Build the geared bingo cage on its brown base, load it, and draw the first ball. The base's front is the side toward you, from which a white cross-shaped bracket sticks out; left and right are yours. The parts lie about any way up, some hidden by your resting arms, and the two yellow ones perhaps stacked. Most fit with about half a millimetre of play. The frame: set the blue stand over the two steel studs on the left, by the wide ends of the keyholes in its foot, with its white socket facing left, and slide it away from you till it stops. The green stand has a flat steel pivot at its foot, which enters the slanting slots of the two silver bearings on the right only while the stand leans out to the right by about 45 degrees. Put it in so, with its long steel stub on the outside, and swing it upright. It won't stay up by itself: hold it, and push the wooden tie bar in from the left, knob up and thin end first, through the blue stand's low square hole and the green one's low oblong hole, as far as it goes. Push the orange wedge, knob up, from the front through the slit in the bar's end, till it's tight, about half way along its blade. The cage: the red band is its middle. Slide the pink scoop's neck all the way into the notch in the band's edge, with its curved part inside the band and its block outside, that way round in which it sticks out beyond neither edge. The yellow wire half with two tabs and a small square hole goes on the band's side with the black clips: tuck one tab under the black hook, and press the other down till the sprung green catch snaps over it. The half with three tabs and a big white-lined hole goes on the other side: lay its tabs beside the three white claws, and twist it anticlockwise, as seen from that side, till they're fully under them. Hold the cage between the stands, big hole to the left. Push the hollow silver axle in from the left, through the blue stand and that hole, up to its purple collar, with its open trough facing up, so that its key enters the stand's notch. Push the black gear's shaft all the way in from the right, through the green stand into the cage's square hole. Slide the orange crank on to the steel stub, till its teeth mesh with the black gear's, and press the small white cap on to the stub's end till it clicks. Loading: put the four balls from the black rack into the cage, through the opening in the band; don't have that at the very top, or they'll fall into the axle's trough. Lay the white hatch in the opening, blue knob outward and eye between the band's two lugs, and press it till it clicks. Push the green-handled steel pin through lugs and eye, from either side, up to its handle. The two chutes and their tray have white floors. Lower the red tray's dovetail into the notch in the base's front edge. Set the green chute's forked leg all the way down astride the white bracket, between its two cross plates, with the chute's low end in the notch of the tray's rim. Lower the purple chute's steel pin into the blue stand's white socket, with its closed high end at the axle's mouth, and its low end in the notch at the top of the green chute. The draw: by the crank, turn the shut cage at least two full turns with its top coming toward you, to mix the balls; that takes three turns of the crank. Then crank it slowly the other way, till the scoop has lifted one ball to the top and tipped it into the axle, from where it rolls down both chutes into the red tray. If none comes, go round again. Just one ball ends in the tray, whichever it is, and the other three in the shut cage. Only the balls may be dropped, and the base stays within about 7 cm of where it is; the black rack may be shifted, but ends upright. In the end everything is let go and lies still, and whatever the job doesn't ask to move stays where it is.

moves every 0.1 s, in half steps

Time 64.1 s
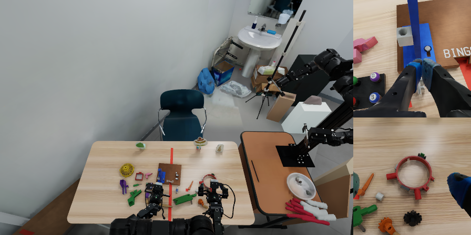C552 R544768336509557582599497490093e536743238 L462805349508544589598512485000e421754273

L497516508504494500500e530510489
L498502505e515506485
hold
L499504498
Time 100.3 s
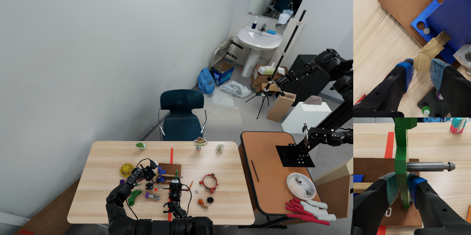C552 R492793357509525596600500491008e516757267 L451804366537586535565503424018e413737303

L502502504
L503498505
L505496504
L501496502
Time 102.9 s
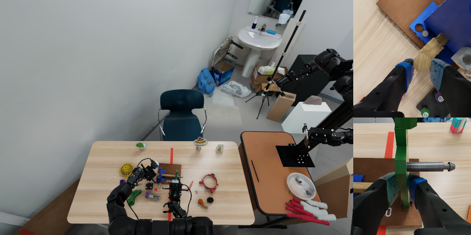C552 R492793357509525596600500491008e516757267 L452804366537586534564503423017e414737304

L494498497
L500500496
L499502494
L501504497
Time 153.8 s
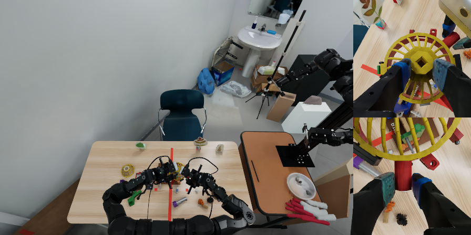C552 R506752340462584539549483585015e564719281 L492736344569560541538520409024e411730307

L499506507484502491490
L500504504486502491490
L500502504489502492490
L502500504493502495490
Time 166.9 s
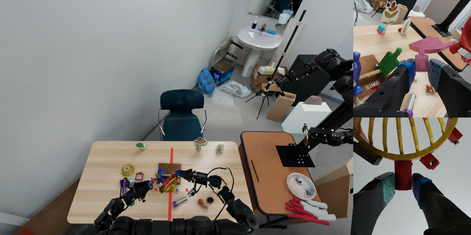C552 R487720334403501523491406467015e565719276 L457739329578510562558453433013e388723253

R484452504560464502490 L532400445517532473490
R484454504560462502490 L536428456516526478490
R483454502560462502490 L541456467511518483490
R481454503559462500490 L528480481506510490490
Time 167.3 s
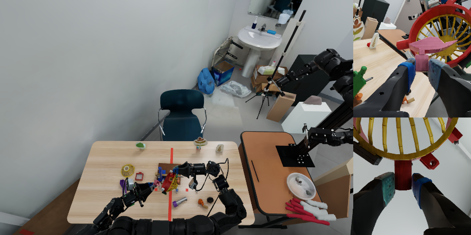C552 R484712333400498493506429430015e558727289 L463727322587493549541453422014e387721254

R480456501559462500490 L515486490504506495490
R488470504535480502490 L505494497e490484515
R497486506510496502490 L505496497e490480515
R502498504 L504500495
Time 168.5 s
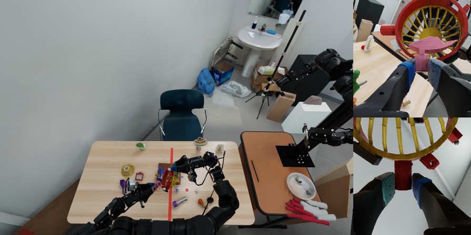C552 R482708333402501480516445418015e552726298 L465726321588491547538453420014e386719256

L504508503501502497490
L505508504
L505508504e499502514
L504506503e496496514
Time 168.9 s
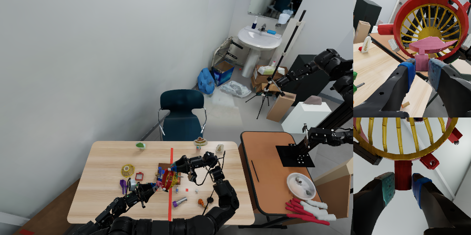C552 R482708333402501480516445418015e552726298 L466727321588489546536453419014e386720257

L501506502
L499504503
hold
hold
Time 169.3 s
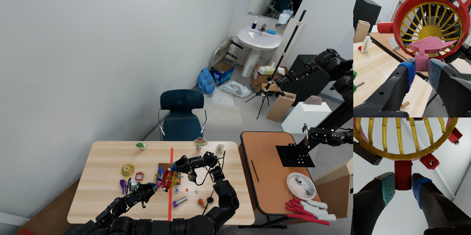C552 R482708333402501480516445418015e552726298 L466727321588489546536453419014e386720258

hold
hold
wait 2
L504500500500502500490
L510502497
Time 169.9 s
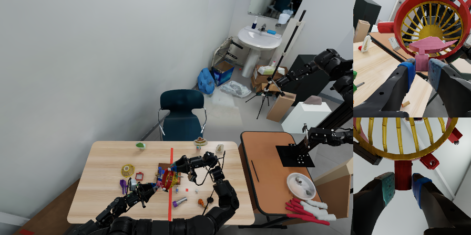C552 R482708333402501480516445418015e552726298 L467727321589490545536454419014e386720259

L505504497
L498504496
L501504497494508494490e498498513
L505504497492516489490e501510522
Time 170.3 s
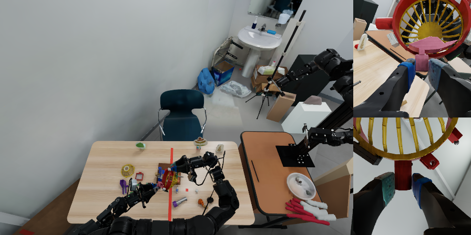C552 R482708333402501480516445418015e552726298 L467728320590488542532451419014e386721259

L506502499493516488490
L503500501494514489490
L503500501496512493490
L501500502497508495490
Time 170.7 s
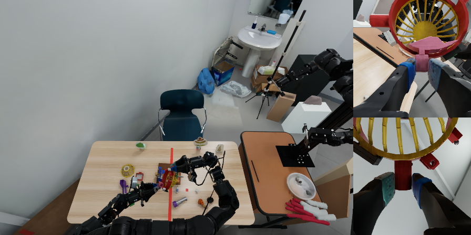C552 R482708333402501480516444418016e552726298 L468729321593485534521446418014e387724263

L502500499497506495490e497496515
L502500499497506495490e495494516
hold
hold
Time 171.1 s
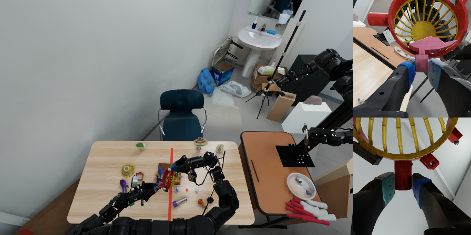C552 R482707333402501480516444418016e552726298 L468729321593482532518445419014e387724265

hold
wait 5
L504500498
L505500497501500497490
L507502496
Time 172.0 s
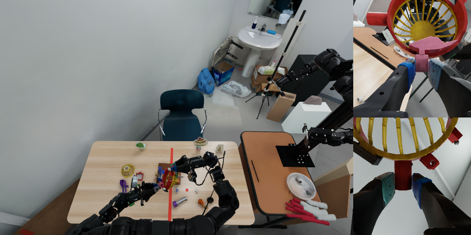C552 R482708333402501480516444418016e552726298 L468729320593482532517445418014e387724265

L508502498
L508502498e497494511
L508502498e496492514
L510504497
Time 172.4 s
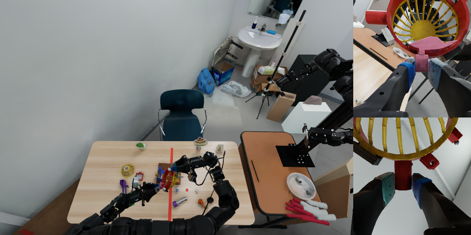C552 R482708333402501480516444418016e552726298 L470730320593481532517444419014e387725266

L512504498
L512504498
L512504498
L510502497
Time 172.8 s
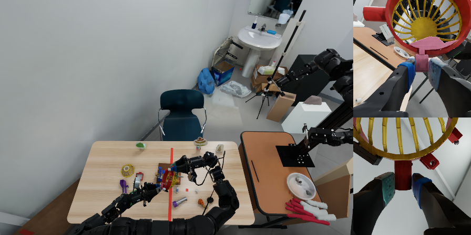C552 R482708333402501480516444418016e552726298 L471731320593482532517444419014e388726266

L506502499e498496510
L504500500e496494509
hold
hold
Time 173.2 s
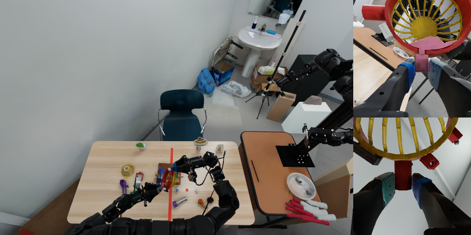C552 R483708333402501481516444418016e552726298 L472731320593481532517444419014e387726267

L500500500
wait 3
L500500500500500500514
L500500500500500500509
L500500500500500500506
hold
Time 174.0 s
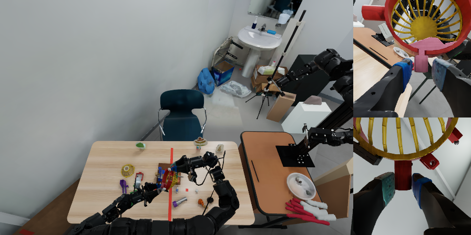C552 R483708333402501481516444418016e552726298 L472731320593481532517444419022e387725267

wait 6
L477506494
L452510487
L443534503513500529500
L446552522525504555500
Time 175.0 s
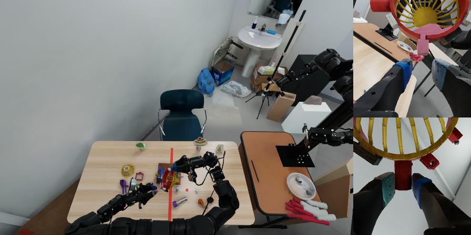C552 R483708333402501481516444418016e552726298 L464734319595490530522452415022e384716268

L451548540533502562539
L460548544535502563539
L463546546536502564525
L463542549538502564507
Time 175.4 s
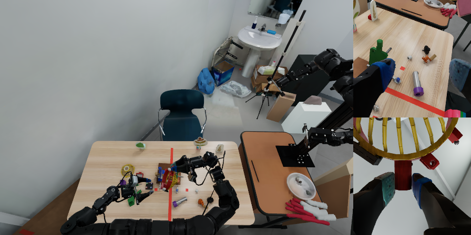C552 R483708333402501481516444418016e552726298 L457744326592526529533487406060e383711270

L460542548537502562500
L462542547536502560500
L460542548534506561500
L460542548534510561500
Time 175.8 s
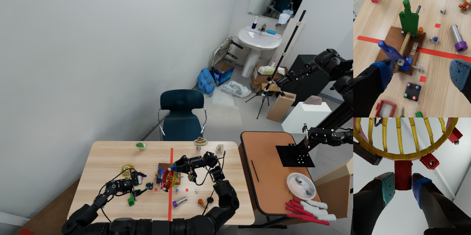C552 R483708333402501481516444418016e552726298 L448755335574557536525526407061e383713272

L455542547534516559500
L451546544531520558500
L445550545526524558500
L440554541522530559500
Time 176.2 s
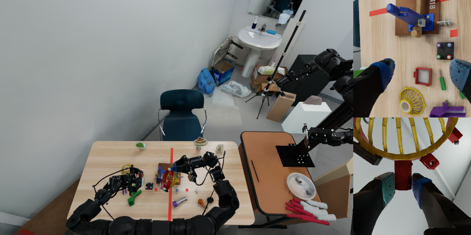C552 R483708333402501481516444418016e552726298 L438765344550576540492551414061e385715278

L437552543520530559500
L437552544519530558500
L439552543521532557500
L437554543522530559500
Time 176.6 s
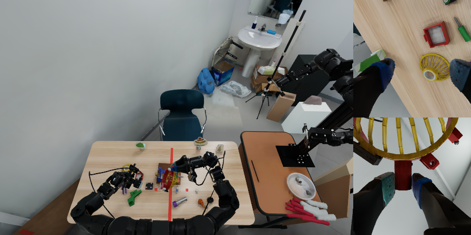C552 R483708333402501481516444418016e552726298 L424776352524586545451550429061e387714286

L437556540519530558500
L442556540518532556500e519534519
L437556540519532558500e520540517
L440560536518528556500
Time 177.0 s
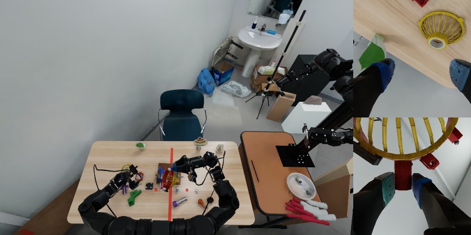C552 R483708333402501481516444418016e552726298 L411787362498583556418531452061e390720290

L439562534516530557500
L437560535519530558500
L447566533513520543500e537554514
L463574529507512526500e549562515
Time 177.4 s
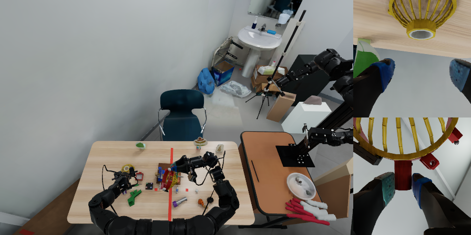C552 R483708333402501481516444418016e552726298 L401799370483572567404504472061e396727294

L481550515502502508500
L485522501
L492504502
L495502503501500502500
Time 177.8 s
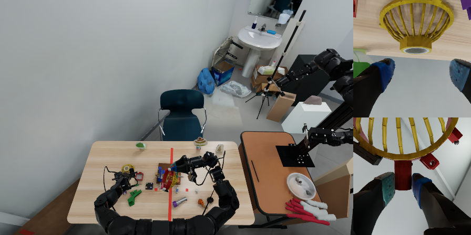C552 R483708333402501481516444418016e552726298 L399803370482572567404501472061e400731296

hold
hold
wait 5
L498508510500492500500
L498516517502484499500
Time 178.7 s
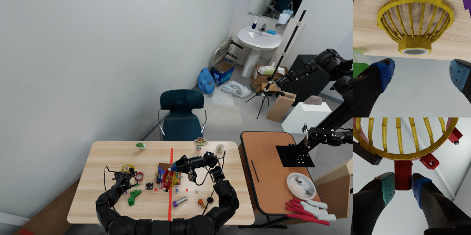C552 R483708333402501481516444418016e552726298 L399805372480571567405501470061e402732297

L499518519502484499500
L494510510500490500500
L490508507500492500500
L494506510500490500500
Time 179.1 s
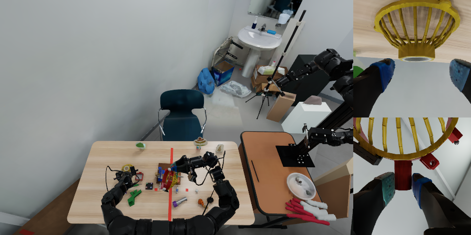C552 R483708333402501481516444418016e552726298 L398807374475571566407501463061e407735300

L499508512500490500500
L499508512500492500500
L495508512500492500500
L496506509502492499500
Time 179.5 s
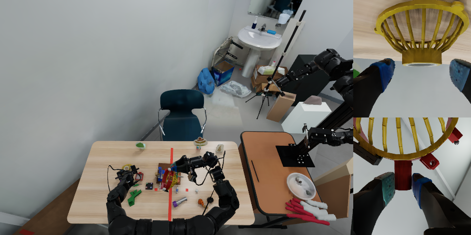C552 R483708333402501481516444418016e552726298 L399809376472571565409501459061e413737302

L498504505502494499460
L496502502500498500460
L496498500500498500460
L497498499500498500460
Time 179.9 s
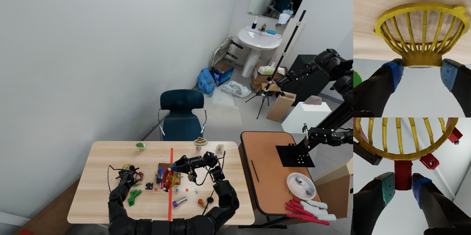C552 R483708333402501481516444418016e552726298 L399810377471571565409501458041e415737303

L498498501500498500460
L498498501499500498460
hold
hold
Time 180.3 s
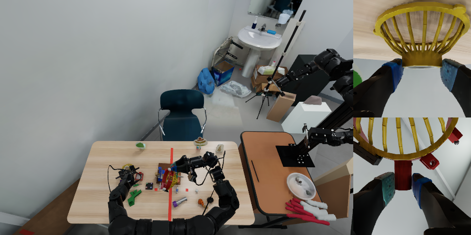C552 R483708333402501481516444418016e553727297 L399809377471571564409502458041e413737303

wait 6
R508544523496524493490 L499474498
R514588544492548484490 L499448498
R521616548489554479490 L532426492499510480490
R520608546489554483490 L571418485495522457490
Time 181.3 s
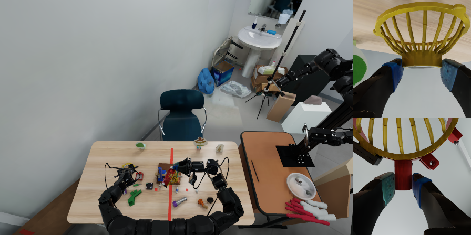C552 R485724343402512513483441421016e556729289 L402799375480575563409509461041e403731299

R520606546489554483490e503532446 L593416478496530446490
R519608544490554481490e496530454 L597420478496532441490
R509560525493532490490 L597424474493532440490
R498518501497508499490 L592422474494530442490
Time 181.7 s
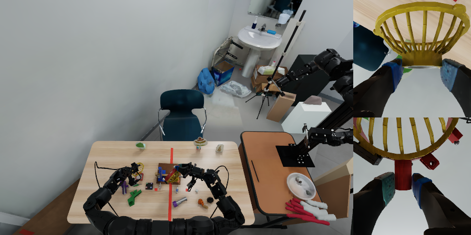C552 R488741351411523540454440434016e557733281 L421784369527577558414546478041e393723293

R496496497 L589422476494528446490e488494481
L592426476492530450490e498502492
Re511484503 L593430476488530452490
Re512482505 L592434476484532457490
